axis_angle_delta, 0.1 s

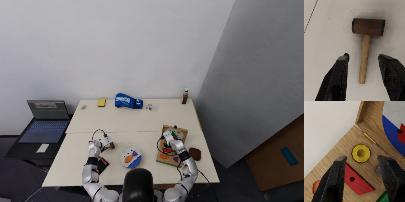R 376 -168 91, 48 24 -84, 46 -89 1, 39. L 377 296 74, 43 -12 -90, -79 -54 -30, 36. Camera -62 -44 1023, 69 -2 -73, -3 -100 0

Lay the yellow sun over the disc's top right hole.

right position: 0.1 -0.1 -1.1; rotation: -0.23 0.87 0.44 2.2; gripper: 4.0
left position: 0.0 0.0 0.0; rotation: -0.84 0.04 -0.55 0.1; gripper: 3.6
